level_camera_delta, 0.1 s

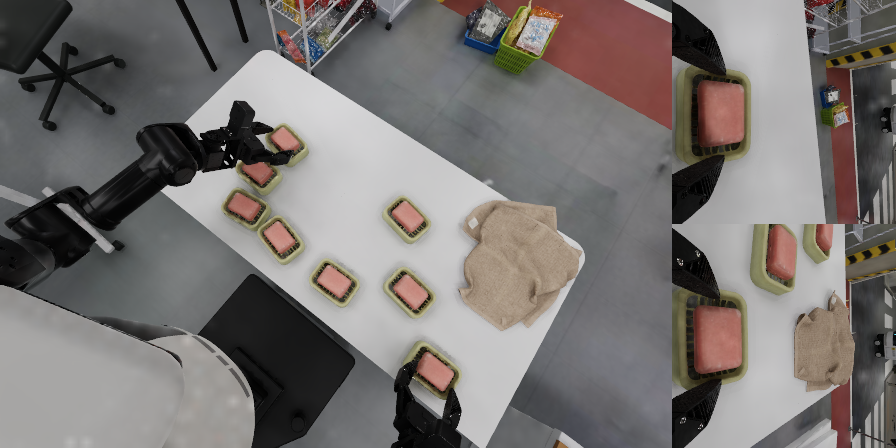R 232 800 -130, 49 61 62, 78 0 -62, 92. L -156 798 498, 60 61 52, 66 0 -75, 92. Camera 839, -1 96 29, 100 1 0

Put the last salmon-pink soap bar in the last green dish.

R500500500500500500501 L500500500500500500500
